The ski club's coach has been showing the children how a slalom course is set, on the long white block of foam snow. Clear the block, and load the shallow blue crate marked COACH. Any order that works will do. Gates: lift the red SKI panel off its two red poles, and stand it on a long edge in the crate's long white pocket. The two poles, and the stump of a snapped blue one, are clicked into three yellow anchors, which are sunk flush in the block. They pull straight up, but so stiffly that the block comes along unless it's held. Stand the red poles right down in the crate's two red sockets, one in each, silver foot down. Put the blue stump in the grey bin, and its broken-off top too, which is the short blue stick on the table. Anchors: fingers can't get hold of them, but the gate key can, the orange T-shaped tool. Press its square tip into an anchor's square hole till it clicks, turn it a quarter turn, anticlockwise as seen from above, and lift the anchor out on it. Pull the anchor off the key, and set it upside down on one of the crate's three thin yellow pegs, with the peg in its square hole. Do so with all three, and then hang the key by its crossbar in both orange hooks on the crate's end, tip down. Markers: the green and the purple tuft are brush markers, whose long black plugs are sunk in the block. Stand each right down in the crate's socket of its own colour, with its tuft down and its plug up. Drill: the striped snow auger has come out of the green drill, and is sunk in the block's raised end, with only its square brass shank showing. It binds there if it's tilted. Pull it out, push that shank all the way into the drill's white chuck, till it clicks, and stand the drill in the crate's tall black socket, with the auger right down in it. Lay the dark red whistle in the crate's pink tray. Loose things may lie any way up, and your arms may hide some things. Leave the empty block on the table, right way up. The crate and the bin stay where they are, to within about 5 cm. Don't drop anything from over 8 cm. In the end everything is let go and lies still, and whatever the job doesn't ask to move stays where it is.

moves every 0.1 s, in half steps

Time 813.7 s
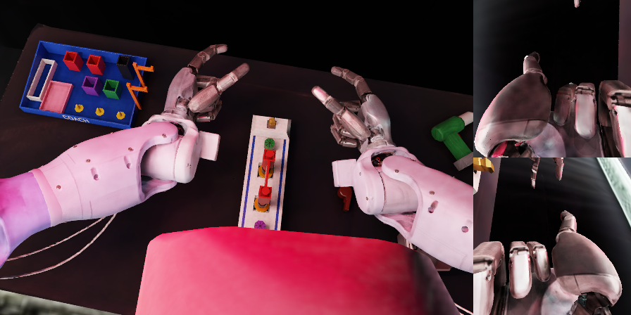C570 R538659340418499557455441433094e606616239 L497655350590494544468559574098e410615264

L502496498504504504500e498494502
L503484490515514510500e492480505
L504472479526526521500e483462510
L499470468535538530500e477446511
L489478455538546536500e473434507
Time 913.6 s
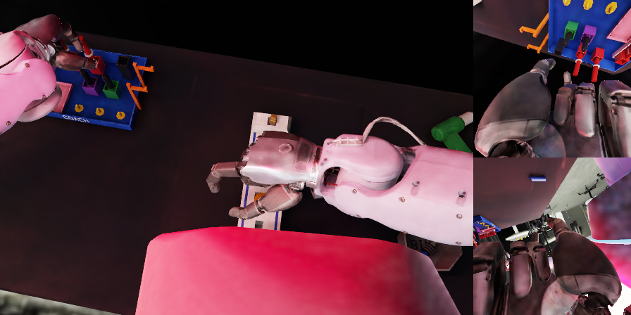C570 R491658286443577472565522427035e596589256 L425659358526594523434500575032e392582257

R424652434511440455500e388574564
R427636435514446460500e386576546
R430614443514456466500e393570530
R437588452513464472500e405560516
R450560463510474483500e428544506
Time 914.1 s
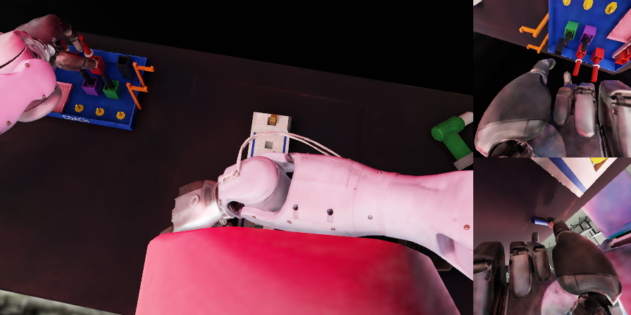C570 R474689272484593468593503463035e570606266 L425659358526594523434500575032e392582257

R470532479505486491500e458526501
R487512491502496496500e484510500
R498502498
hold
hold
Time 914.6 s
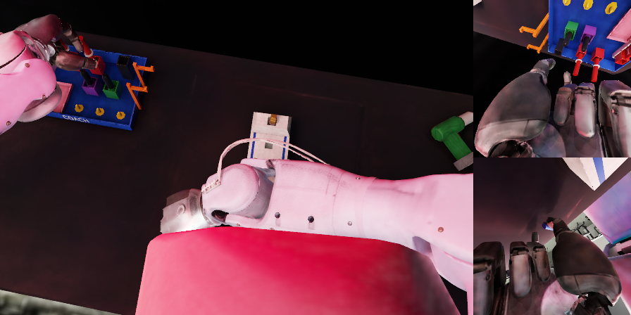C570 R471691270488594469594500466035e565609266 L425659358526594523434500575032e392582257

hold
R487500473494494503500e490504501
R466500423485486506500e472510501
R460498412483486506500e470512499
R481498454492492503500e486506500
R497498490
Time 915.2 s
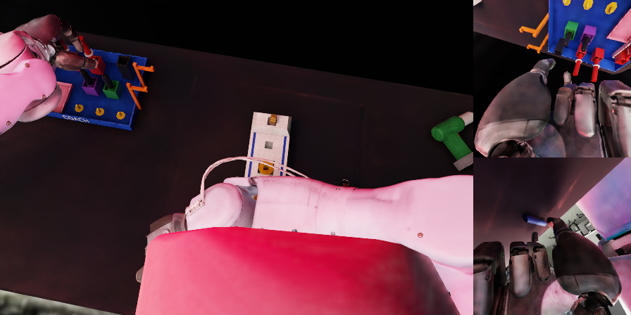C570 R465691257489591459596500474035e561611266 L425659358526594523434500575032e392582257

hold
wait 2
R498512498500500500494
R498524498500502500494
R500526496
R500518498500500500496
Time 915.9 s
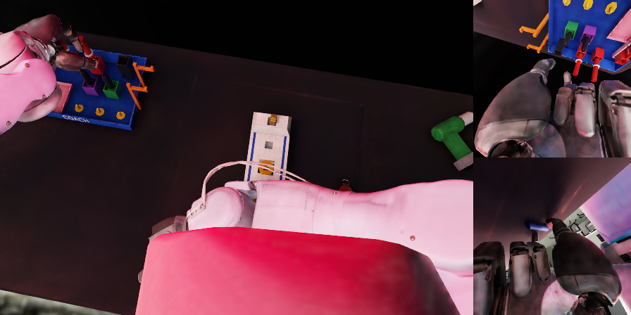C570 R466695256488591460596500473030e560613265 L425659358526594523434500575032e392582257

R498510498500500500495
R498506500500500500473e505516493
R500502502500502500475e507514493
R502498500500502500493
R502500500500500500493
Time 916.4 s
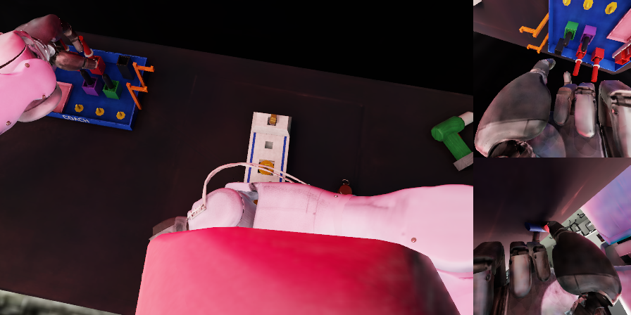C570 R466696256488591459596501473009e561615264 L425659358526594523434500575032e392582257

R500500500500500500493
R500488500
R500476500
R500456502
R500440502
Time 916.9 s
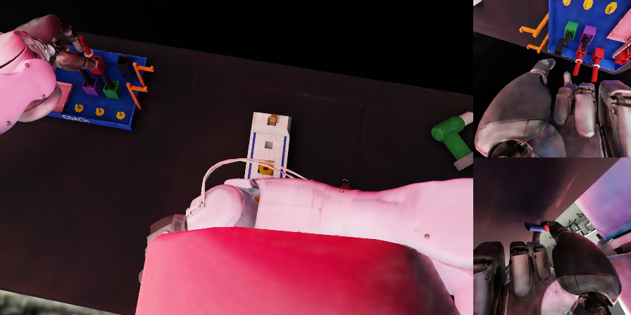C570 R466688256488591459596501473009e564611265 L425659358526594523434500575032e392582257

R535440506
R572442510
R586444515
R584442515
R547468509
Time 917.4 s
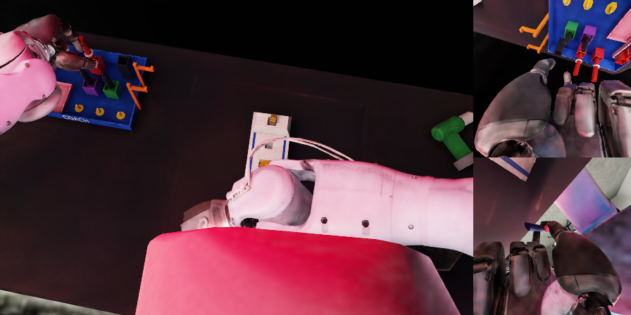C570 R483674259488591460596501473009e581600264 L425659358526594523434500575032e392582257

R510492503
hold
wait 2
R507502505e506498497
R528508521502508498493e521494492
R559514544506516495493e542488481
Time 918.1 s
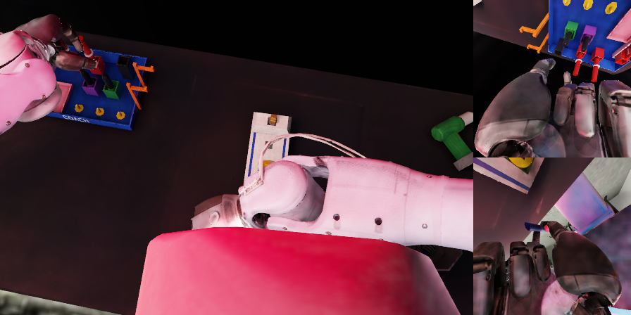C570 R488674262488591461595500469009e585598262 L425659358526594523434500575032e392582257

R589516559507522493493e561482471
R614516568507528491493e574478458
R634516572509534491493e583474445
R652514566509540491493e589472430
R665508557509542493493e589474414
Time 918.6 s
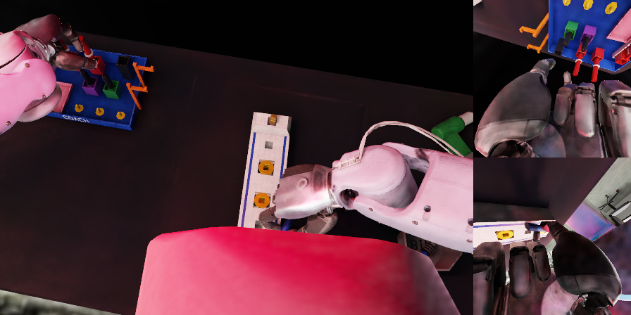C570 R523678279485595472581496442009e605592247 L425659358526594523434500575032e392582257

R669504542511544493493e584476400
R670502526510546495493e577480389
R664498511510546497493e564486383
R652498494510544499493e551492378
R635498482508544503493e537498379
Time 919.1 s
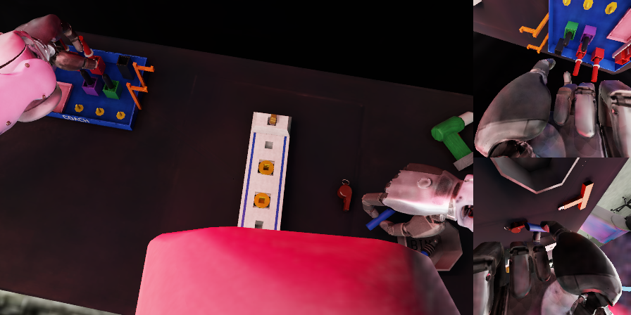C570 R565679283479597488550500413009e623588218 L425659358526594523434500575032e392582257

R614498472508540503493e524504385
R593500468508536503493e513510394
R575502468507532505493e504512407
R555502472505526506493e498512426
R538502476504518504493e496508448
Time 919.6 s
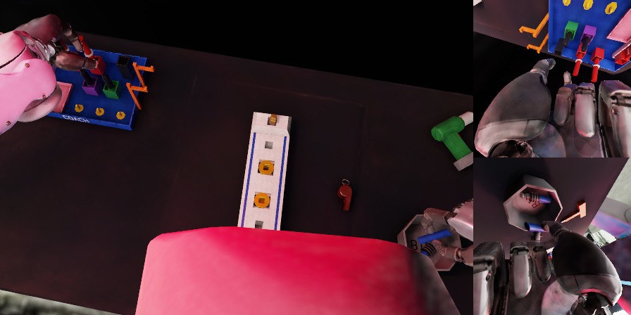C570 R586679275474597501523507403009e626590194 L425659358526594523434500575032e392582257

R521502486502510502493e497506468
R508500497e499504488
hold
hold
hold
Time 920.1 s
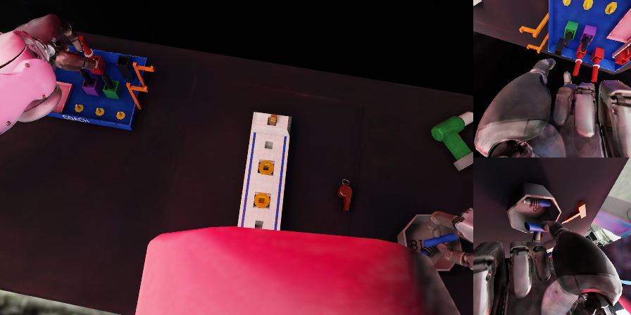C570 R588679274474596502520508402009e625591191 L425659358526594523434500575032e392582257

hold
R502514498
R502524498
R500528500
R500528502
R502528500
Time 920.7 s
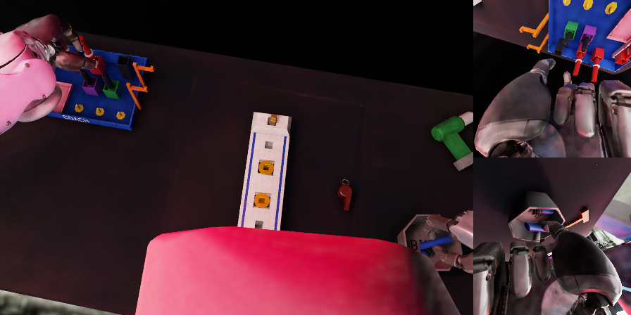C570 R588685274474596502520508402009e626590196 L425659358526594523434500575032e392582257

R502528500
R500518500
R498514500
R500516502
R500510502500500500515
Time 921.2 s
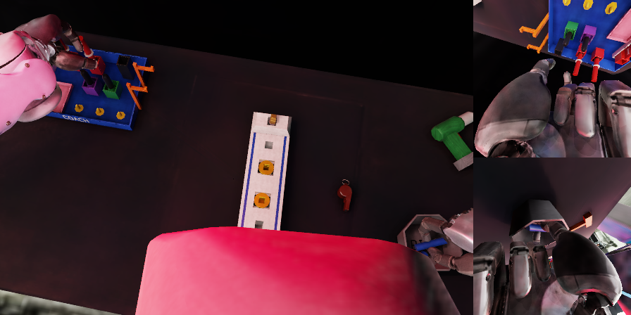C570 R588690274474596502520508402009e626590201 L425659358526594523434500575032e392582257

R500502500500500500515
R500500500502502500511
hold
hold
hold
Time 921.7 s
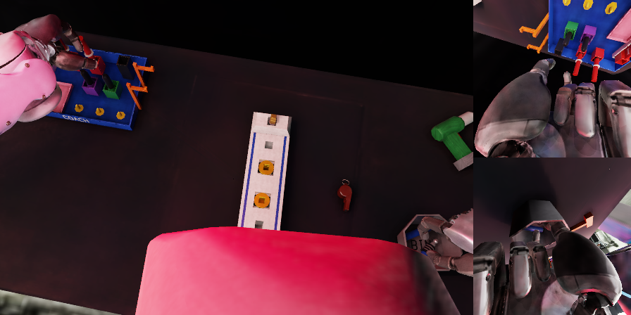C570 R589690274474596503519508402019e626590201 L425659358526594523434500575032e392582257

hold
R500480500
R500460500
R500438502500500502513
R500424502500500502513
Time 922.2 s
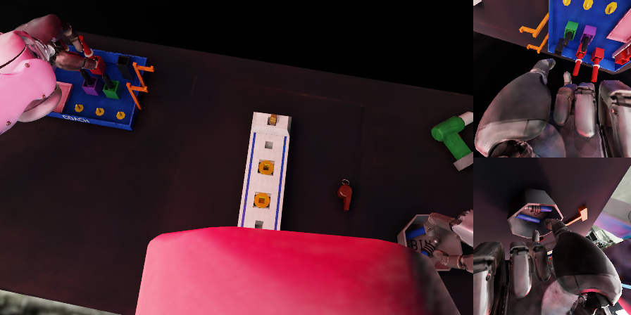C570 R588680274473596502520508402028e626590193 L425659358526594523434500575032e392582257

R502454502500500500507
R502488500
hold
hold
hold
L509500505500504502500e505500506
